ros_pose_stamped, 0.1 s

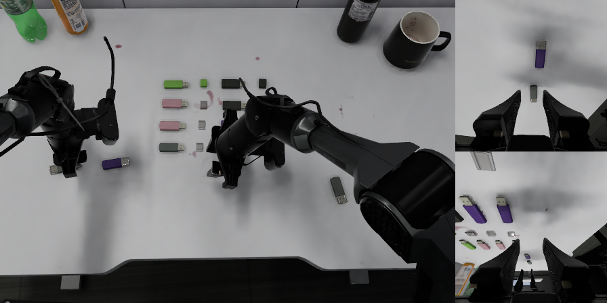R 297 7 52, -1 41 -91, -100 0 2, 42. L 312 271 55, -2 10 -99, -98 -22 0, 41. Camera 0 -1 852, 37 -2 -93, 0 -100 2
right_pose: {position: {x: 0.2966, y: 0.0074, z: 0.0520}, orientation: {x: -0.689, y: 0.694, z: 0.153, w: 0.142}}
right_gripper: {position: 0.0416}
left_pose: {position: {x: 0.3121, y: 0.2714, z: 0.0554}, orientation: {x: -0.779, y: 0.625, z: 0.041, w: 0.034}}
left_gripper: {position: 0.0408}

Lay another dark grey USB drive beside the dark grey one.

right_pose: {position: {x: 0.2974, y: 0.0124, z: 0.0593}, orientation: {x: -0.688, y: 0.693, z: 0.153, w: 0.153}}
right_gripper: {position: 0.0417}
left_pose: {position: {x: 0.3054, y: 0.2867, z: 0.0474}, orientation: {x: -0.779, y: 0.621, z: 0.066, w: 0.053}}
left_gripper: {position: 0.0417}
